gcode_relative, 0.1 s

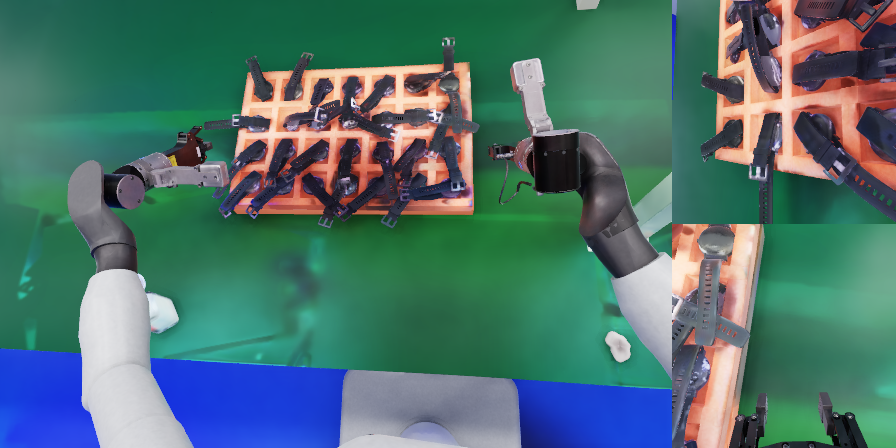R 595 -150 96, 54 7 -84, 12 -99 0, 45. L 614 466 97, 68 -24 -69, -72 -3 -70, 0. Camera 151 10 940, 32 18 -93, 6 -98 -17

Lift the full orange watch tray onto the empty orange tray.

M2
